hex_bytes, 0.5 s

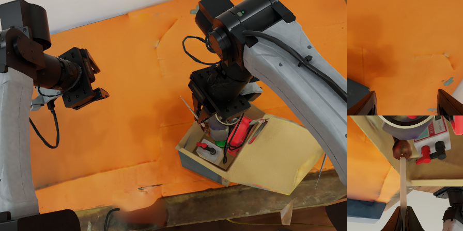R -48 511 170, -48 84 -26, 53 4 -84, 6. L -270 502 258, 16 95 27, -31 -21 93, 59. Camera 713, -19 93 32, 98 20 0

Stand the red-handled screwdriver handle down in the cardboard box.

8497B48957B5814824FFF80080080080080080064A
